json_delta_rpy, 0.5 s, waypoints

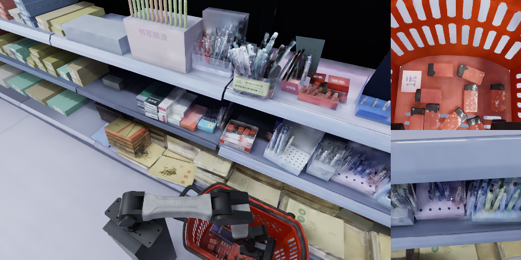R 341 -313 811, 76 -3 -65, -2 -100 2, 73. L 235 -72 188, 6 -50 -86, -100 -10 -1, 19. Camera -102 -9 1287, 57 37 -73, 53 -85 -1

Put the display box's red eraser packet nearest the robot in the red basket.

{"right": {"rotation": {"roll": 0.0, "pitch": 0.1, "yaw": 0.0}}, "left": {"position": {"x": -6.1, "y": 0.6, "z": -27.7}, "rotation": {"roll": 2.4, "pitch": 0.6, "yaw": -1.2}, "grip": 0.09}}
